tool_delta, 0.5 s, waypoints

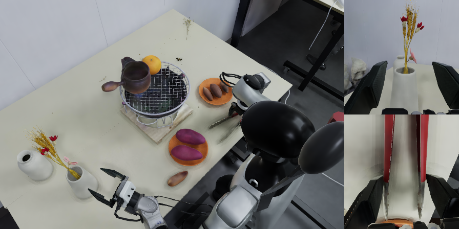R 273 893 550, -16 98 -13, 62 0 -79, 54. L -211 728 238, -88 -31 37, 39 0 92, 62. Camera 908, 1 84 54, 100 -1 0

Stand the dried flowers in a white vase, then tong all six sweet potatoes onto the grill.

R507496424501526503498 L500500500500500500501
